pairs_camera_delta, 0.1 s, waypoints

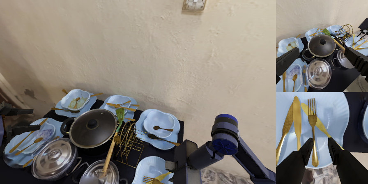R 134 326 468, -25 71 65, 26 -60 76, 26. L -336 86 376, 57 8 81, 71 44 -55, 82. Base. Camera 626, 0 -78 -63

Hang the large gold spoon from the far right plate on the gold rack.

R: position x=+14 y=-36 z=+28 rotation rx=-1.9 ry=+5.9 rz=-3.0 grip=+1 | L: position x=+0 y=+0 z=+0 | base forward=+0 left=+0 turn_left=+0.0
